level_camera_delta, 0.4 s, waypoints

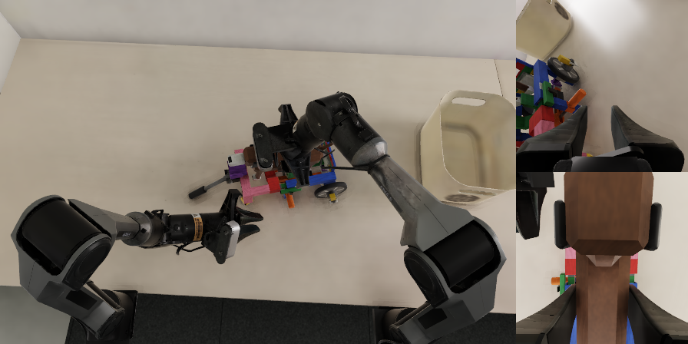R 49 699 312, -28 95 10, -19 -16 97, 44. L -4 799 198, 85 49 20, -22 67 -70, 22. Camera 878, 0 93 37, 100 0 0

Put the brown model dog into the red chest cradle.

R499511503498500499456 L500500500500500500501
